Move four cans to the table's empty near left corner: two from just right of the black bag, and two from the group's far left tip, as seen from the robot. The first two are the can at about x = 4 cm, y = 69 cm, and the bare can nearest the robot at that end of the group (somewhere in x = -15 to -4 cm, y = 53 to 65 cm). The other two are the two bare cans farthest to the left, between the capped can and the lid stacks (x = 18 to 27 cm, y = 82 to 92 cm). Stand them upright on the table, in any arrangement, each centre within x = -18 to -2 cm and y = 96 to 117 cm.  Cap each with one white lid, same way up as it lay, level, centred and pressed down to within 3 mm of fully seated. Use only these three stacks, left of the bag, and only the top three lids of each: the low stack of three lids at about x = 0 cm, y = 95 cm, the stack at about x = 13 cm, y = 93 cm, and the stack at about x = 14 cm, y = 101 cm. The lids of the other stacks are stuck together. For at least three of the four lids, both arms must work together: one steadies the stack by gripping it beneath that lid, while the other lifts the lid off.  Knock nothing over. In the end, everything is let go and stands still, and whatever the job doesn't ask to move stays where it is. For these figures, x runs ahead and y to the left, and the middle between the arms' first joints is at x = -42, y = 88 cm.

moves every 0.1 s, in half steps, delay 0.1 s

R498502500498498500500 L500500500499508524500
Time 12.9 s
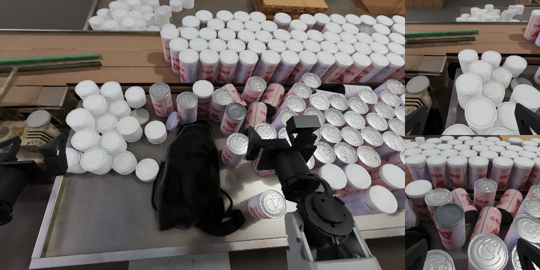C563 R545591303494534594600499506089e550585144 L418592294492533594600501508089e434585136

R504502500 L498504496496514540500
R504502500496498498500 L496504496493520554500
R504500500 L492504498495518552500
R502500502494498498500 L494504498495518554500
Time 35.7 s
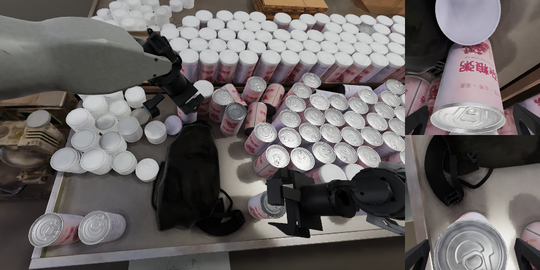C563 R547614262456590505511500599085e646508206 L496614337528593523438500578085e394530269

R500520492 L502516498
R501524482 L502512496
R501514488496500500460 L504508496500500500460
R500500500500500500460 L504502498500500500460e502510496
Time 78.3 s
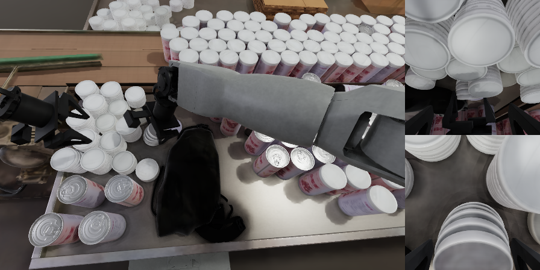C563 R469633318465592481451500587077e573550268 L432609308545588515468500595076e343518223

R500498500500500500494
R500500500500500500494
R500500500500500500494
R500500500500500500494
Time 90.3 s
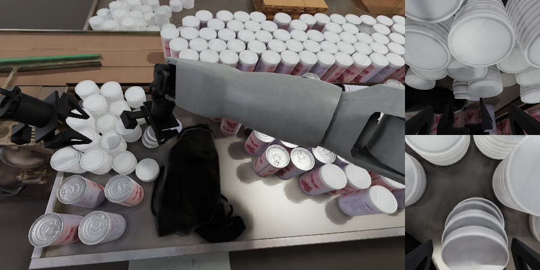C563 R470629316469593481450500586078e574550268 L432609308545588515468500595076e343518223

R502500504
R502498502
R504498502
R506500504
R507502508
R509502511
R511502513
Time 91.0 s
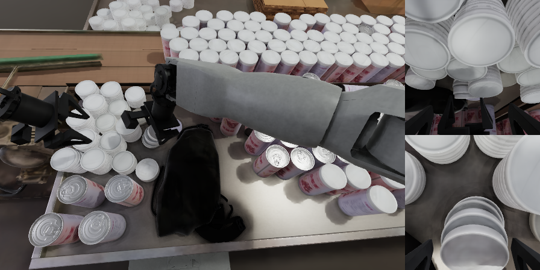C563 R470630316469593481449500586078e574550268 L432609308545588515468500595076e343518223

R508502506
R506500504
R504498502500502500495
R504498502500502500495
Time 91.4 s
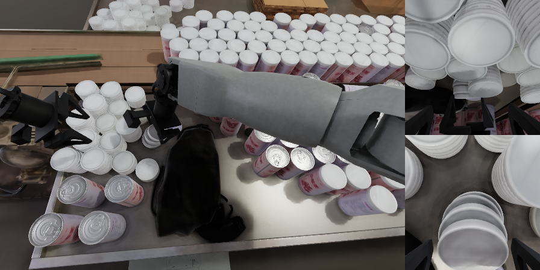C563 R471630317469593481449500586077e574550268 L432609308545588515468500595076e343518223

R504500500500500500494
R502498502500500500494
R500500500500500500494
R498500500500500500494
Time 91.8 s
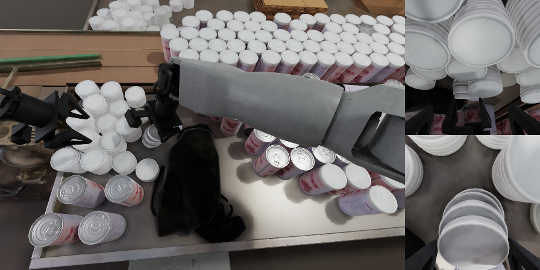C563 R472630317469593481450500586068e575550268 L432609308545588515468500595076e343518223

R500500500500500500494
R498500500500500500494
R498500498500500500494
R498500498500500500495
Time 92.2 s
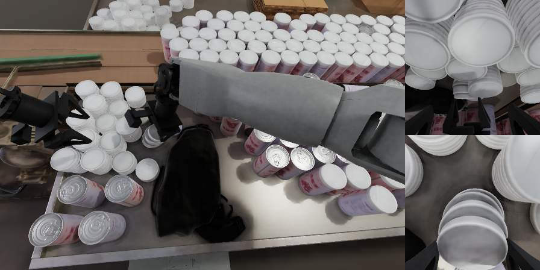C563 R472630317469593481450500586064e575550268 L432609308545588515468500595076e343518223

R500500500500500500507
R500494500
R500488500502500498500
R500490500502500494500
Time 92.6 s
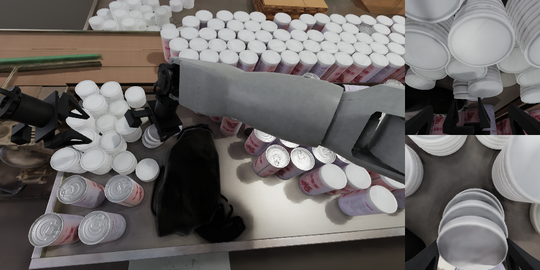C563 R472630317469593482450500587064e575550268 L432609308545588515468500595076e343518223

R500492500504500492500
R496492504504500492500
R494496498504500494500
R494496498504500492500
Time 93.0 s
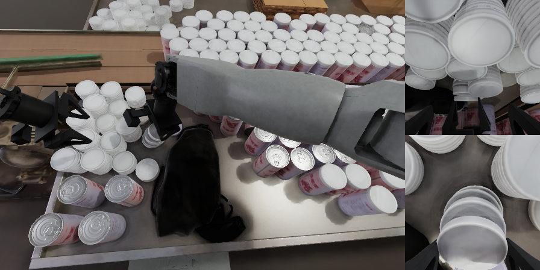C563 R472629317473595484451501587064e575549269 L432609308545588515468500595076e343518223

R492496496504498492500
R490494497504498494500
R488492499504500494500
R492494500502500492500
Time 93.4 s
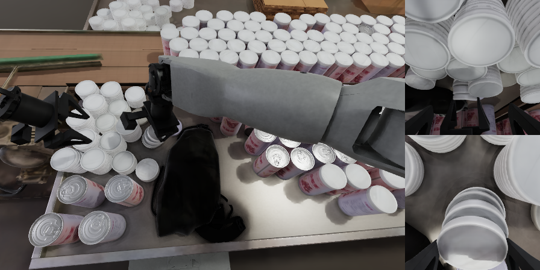C563 R472629317477596486451501587064e573548270 L432609308545588515468500595076e343518223

R492494498502500492500
R490494497504500492500
R492494500504498492500
R490494497504498494500
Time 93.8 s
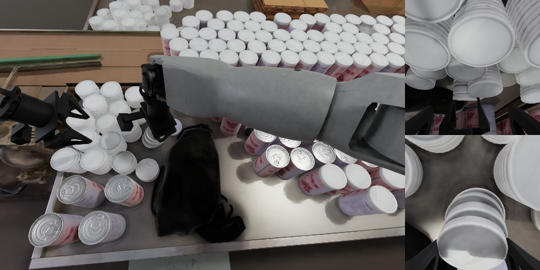C563 R471629316483598488451502587064e572547271 L432609308545588515468500595076e343518223

R490494499504500494500
R492498500504500494500
R492502500
R494500500
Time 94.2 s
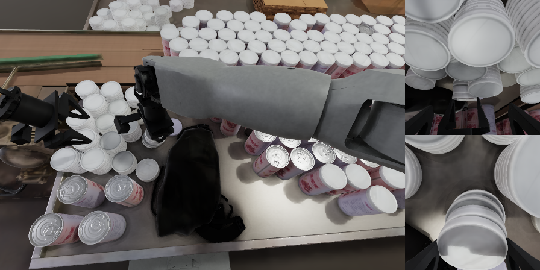C563 R470629316487599490451502587064e570546272 L432609308545588515468500595076e343518223

R496498500
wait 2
R498500504
R498502506
R496500504
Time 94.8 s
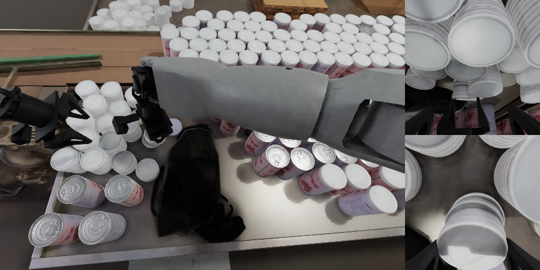C563 R470629316487599491451502587064e569546272 L432609308545588515468500595076e343518223

hold
hold
hold
R500500500500500500515
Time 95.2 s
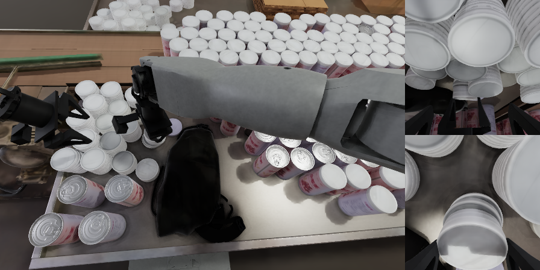C563 R469629316487599491451502587064e569546272 L432609308545588515468500595076e343518223

R500500500500500500515
R500500500500500500511
hold
hold
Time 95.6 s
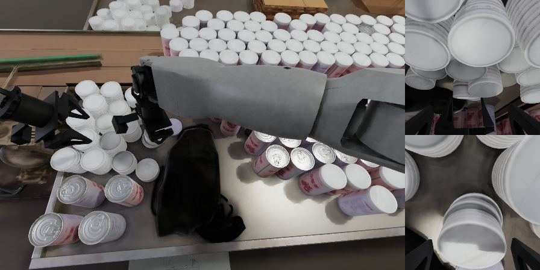C563 R469629316487599491451502587078e569546272 L432609308545588515468500595076e343518223

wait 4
R500502500498500504500
R500504500496500508500
R504508498493500510500
R504510498495500512500
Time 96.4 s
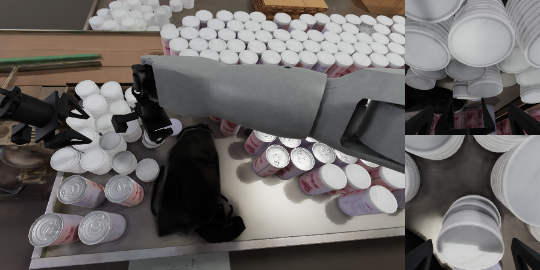C563 R468628316484598489450501587079e569547272 L432609308545588515468500595076e343518223

R510514497493500512500
R512516495493502510500
R510514497493502510500
R506510498493500512500
